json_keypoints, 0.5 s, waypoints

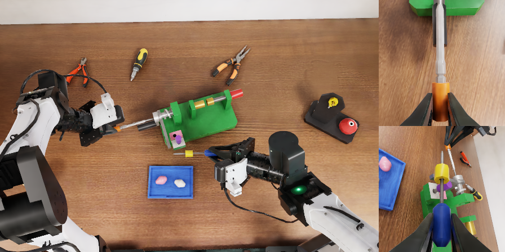R 249 -27 149, 39 84 -38, 71 -1 70, 16. L 343 241 83, 13 -53 -84, -96 -27 2, 14. Camera 39 34 883, 36 0 -93, -2 -100 -1
{"right": {"points": [201.9, -127.4, 195.2, 236.0, -27.0, 136.3, 261.9, -27.3, 161.9]}, "left": {"points": [327.2, 304.5, 183.4, 326.7, 236.7, 82.9, 359.6, 245.8, 82.4]}}

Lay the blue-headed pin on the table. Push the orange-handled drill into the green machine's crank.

{"right": {"points": [202.0, -127.4, 195.4, 241.4, -27.0, 141.6, 256.5, -27.2, 156.5]}, "left": {"points": [330.5, 285.1, 190.2, 337.9, 220.8, 88.6, 357.2, 226.3, 88.5]}}
